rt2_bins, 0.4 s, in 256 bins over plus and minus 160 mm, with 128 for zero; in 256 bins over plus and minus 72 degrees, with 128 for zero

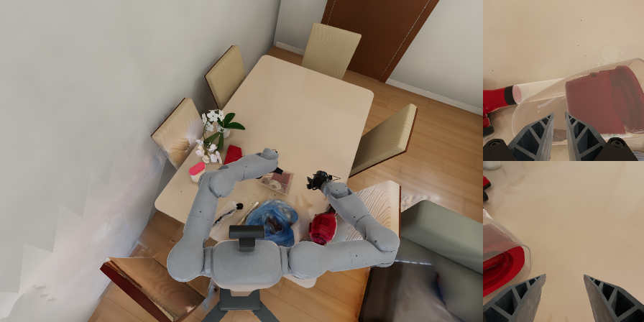R 485 -379 141, 72 24 -65, 37 -93 6, 35. L 521 -162 144, 32 -20 -93, -53 -85 0, 10. Camera -146 38 1389, 50 -3 -86, -1 -100 2

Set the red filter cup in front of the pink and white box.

0 133 133 134 156 135 112 152 128 128 128 128 128 128 224
